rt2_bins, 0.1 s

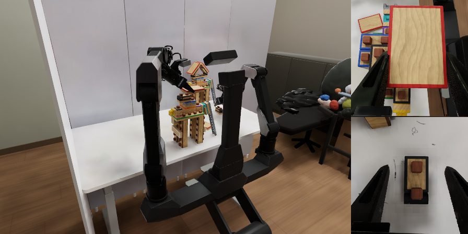R 459 -383 59, 70 -11 -70, -16 -99 0, 62. L 175 71 319, -5 -79 -61, -100 6 0, 63. Camera -638 602 613, 79 -45 -41, -49 -87 0

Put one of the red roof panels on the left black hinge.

0 128 128 128 128 128 128 91 134 128 127 128 127 127 197
